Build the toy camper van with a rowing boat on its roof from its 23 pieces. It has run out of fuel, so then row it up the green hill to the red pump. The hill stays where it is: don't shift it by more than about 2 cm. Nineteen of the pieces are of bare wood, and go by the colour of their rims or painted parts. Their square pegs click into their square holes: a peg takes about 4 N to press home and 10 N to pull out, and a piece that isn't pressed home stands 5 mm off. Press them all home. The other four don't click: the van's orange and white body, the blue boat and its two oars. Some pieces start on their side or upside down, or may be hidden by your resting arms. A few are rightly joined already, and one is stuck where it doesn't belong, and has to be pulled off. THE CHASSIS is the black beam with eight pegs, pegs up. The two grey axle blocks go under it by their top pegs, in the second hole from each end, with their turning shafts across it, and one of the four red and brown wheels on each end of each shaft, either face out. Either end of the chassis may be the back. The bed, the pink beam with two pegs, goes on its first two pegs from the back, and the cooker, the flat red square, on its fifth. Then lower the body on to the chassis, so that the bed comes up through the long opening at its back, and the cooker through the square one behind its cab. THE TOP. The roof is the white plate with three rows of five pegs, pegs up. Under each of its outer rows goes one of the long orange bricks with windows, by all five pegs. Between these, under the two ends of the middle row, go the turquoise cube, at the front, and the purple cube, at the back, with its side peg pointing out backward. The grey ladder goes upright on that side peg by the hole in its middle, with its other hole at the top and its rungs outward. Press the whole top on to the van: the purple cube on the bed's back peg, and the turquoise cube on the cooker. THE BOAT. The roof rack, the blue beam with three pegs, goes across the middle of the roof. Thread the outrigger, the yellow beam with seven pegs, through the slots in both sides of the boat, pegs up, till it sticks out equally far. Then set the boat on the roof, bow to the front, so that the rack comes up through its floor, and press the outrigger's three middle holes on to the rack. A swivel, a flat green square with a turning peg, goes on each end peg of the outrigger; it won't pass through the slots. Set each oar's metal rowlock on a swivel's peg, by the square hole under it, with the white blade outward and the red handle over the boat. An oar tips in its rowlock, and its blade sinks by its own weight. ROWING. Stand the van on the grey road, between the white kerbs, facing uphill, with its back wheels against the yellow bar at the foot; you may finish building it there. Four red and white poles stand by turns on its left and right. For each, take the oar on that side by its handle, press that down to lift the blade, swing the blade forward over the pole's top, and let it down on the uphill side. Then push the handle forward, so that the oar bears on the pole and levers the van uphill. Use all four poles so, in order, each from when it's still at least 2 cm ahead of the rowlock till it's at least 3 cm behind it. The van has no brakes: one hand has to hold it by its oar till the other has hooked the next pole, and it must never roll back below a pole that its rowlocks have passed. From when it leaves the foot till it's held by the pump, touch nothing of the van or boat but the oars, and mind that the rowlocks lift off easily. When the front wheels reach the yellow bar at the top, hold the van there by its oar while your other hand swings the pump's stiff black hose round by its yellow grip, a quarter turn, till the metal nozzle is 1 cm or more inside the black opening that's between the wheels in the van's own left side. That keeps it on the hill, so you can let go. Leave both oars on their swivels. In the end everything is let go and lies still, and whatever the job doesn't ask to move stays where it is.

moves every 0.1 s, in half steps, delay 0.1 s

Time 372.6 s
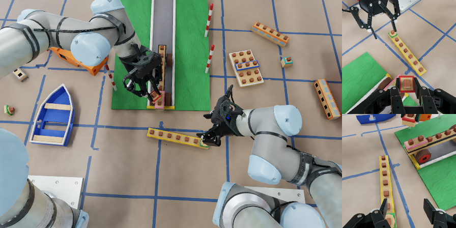C568 R525709324443578523538500593071 L487691342535586463427500432031

R545492512497510495500 L504492519501516502490
R548492513497512495500 L504492519501516502490
R549492515497512492500 L504494519501518502490
R549492515497512492500 L505494521501518502490
